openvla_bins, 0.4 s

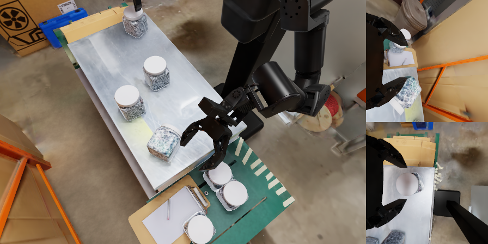R -239 -537 970, -2 45 90, 62 70 -34, 102. L 17 123 651, -61 75 25, -52 -63 58, 103. Camera 929, 2 -44 -90

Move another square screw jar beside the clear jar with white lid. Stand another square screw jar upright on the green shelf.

128 129 130 128 128 128 255 90 94 145 127 59 86 255
